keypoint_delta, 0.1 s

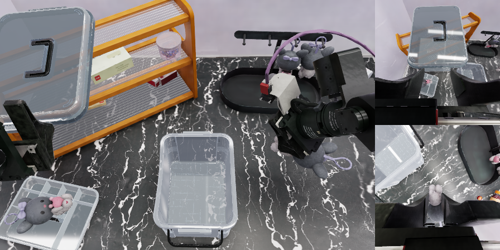R 178 546 320, -44 80 41, 62 -5 78, 32. L -258 346 234, -5 28 96, 100 0 5, 69. Camera 705, -5 83 56, 100 6 0

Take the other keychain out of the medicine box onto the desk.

R530521516484484494433486450 L500500500460499498541500501
